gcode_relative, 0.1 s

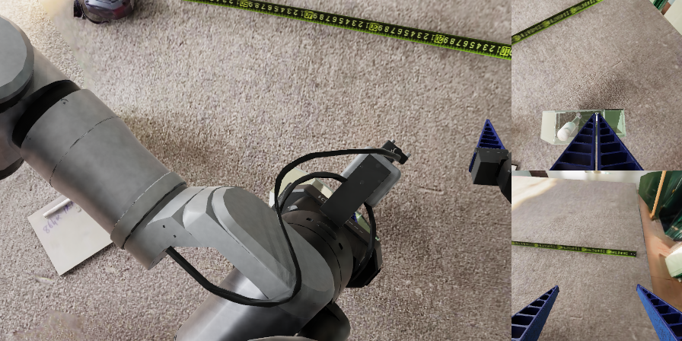R 440 -215 207, 81 13 -58, 17 -99 1, 103. L 311 -40 152, 54 -29 -79, -47 -88 0, 5. Camera 143 27 860, 26 7 -96, 24 -97 0

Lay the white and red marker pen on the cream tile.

T2 G91 G1 X-1.4 Y0.9 Z5.8 A0.0 B0.0 C0.0 S0.0
